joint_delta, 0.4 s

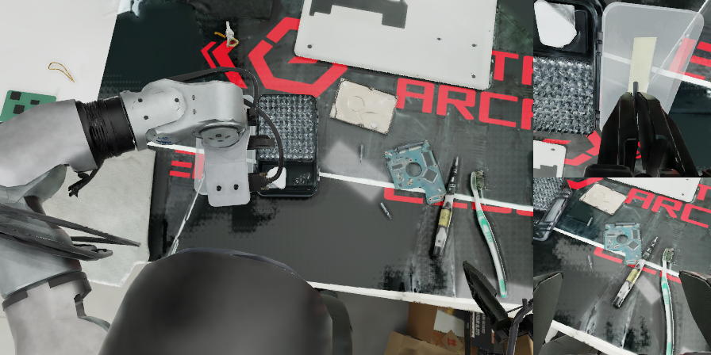R joints 10 -36 -66 -48 16 73 84, 173 -268 169, 73 38 -57, 41 -91 -7, 82. L joints -99 53 -88 -3 5 -14 -76, 277 76 82, 7 2 -100, -24 97 0, 3. Camera 106 -5 692, 22 4 -98, 17 -99 0

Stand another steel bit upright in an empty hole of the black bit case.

L460407506566661263622497
